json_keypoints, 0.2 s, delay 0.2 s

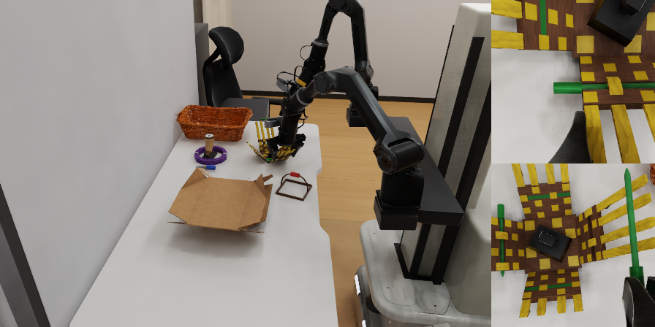R 286 -315 141, 49 19 -85, 37 -93 0, 8. L 277 -139 53, 11 -23 -97, -89 -46 0, 71. Camera 276 1183 758, 9 -87 -49, -99 -11 0
{"right": {"points": [226.8, -337.9, 242.7, 281.0, -301.7, 141.0, 291.3, -327.4, 141.1]}, "left": {"points": [263.6, -111.4, 168.6, 237.0, -159.7, 52.7, 317.7, -118.2, 52.5]}}

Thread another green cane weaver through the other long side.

{"right": {"points": [220.0, -333.6, 233.7, 272.7, -301.8, 130.2, 280.3, -320.3, 130.3]}, "left": {"points": [279.5, -107.7, 169.0, 267.2, -145.5, 53.0, 313.9, -126.9, 52.9]}}
